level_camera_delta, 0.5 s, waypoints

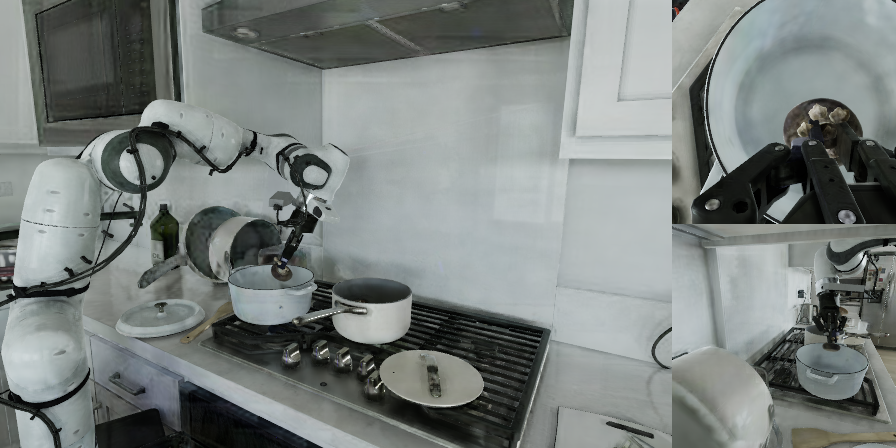R -147 294 1070, -46 89 5, 1 -6 100, 14. Camera 489, 0 17 99, 100 0 0

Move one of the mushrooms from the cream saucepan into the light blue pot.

R467570497501501499499
